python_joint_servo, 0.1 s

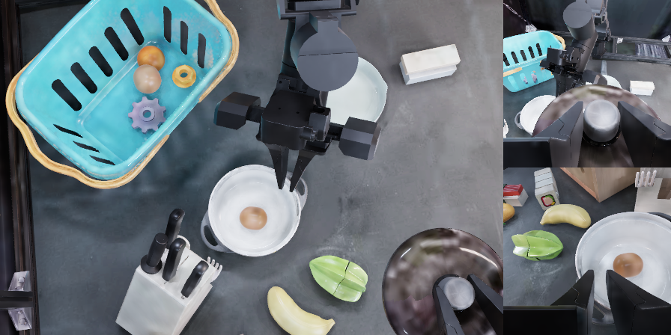R joints 15 77 29 10 10 21, 68 -105 87, 26 75 -61, 88 -44 -18, 9. L joints -23 73 62 -15 -19 -9, -30 53 284, 14 -90 -41, -99 -15 0, 24. Camera 142 27 764, -5 -22 -97, -98 18 1
right.servo_j([0.257, 1.351, 0.508, 0.176, 0.174, 0.364])
right.gripper.move(0.009)
left.servo_j([-0.402, 1.271, 1.086, -0.269, -0.332, -0.157])
left.gripper.move(0.024)

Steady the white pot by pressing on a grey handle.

right.servo_j([0.300, 1.299, 0.366, 0.419, 0.200, 0.315])
right.gripper.move(0.000)
left.gripper.move(0.019)
